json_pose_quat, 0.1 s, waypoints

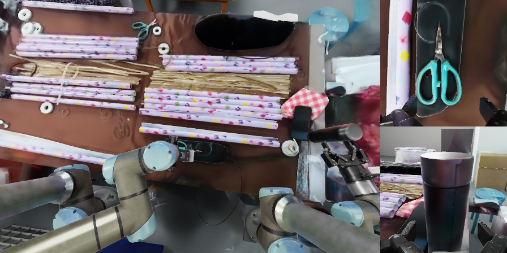R 412 -635 104, 91 19 -37, 21 -98 0, 88. L 289 47 110, 0 1 -100, -100 -4 0, 88. Camera 309 -55 820, 15 7 -99, 11 -99 -5
{"right": {"position": [0.412, -0.635, 0.104], "rotation": [0.058, -0.823, -0.086, -0.558], "gripper": 0.088}, "left": {"position": [0.289, 0.047, 0.110], "rotation": [0.003, -0.721, 0.693, 0.002], "gripper": 0.088}}

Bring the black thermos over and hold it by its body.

{"right": {"position": [0.418, -0.632, 0.102], "rotation": [0.059, -0.824, -0.085, -0.557]}, "left": {"position": [0.289, 0.048, 0.109], "rotation": [0.002, -0.721, 0.693, -0.001]}}
